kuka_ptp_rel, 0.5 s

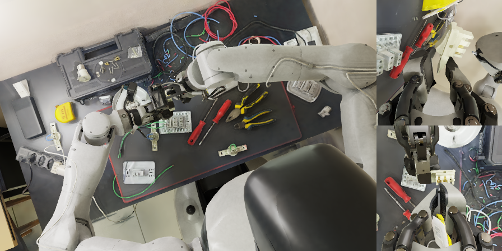R joints 9 -75 -7 -85 -2 -19 55, 412 104 170, 1 49 -87, 100 -1 0, 2. L joints 36 -31 -20 -89 -58 4 -55, 385 128 127, 2 -92 -38, 28 -36 89, 13. Camera 250 111 1110, 6 -2 -100, -34 -94 0

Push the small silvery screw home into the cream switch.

R: PTP_REL {A1 1.07, A2 -3.19, A3 -0.74, A4 2.64, A5 1.20, A6 0.49, A7 3.15}
R: GRIP(0.0)
L: GRIP(0.0)
